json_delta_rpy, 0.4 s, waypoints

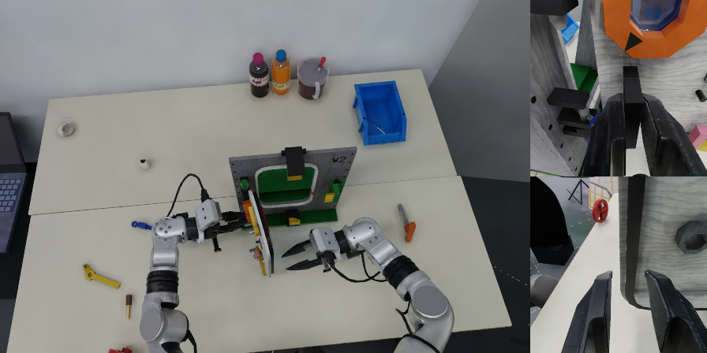R 289 -29 167, -21 95 -25, 98 21 -1, 23. L 393 63 169, 19 -95 -26, -98 -19 -1, 10. Camera 79 22 1017, 44 -2 -90, -8 -100 -2

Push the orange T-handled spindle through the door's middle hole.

{"right": {"position": {"x": 2.7, "y": -3.1, "z": 0.8}, "rotation": {"roll": 0.4, "pitch": -0.2, "yaw": -1.5}}, "left": {"position": {"x": 0.0, "y": -0.1, "z": 0.0}, "grip": 0.00}}
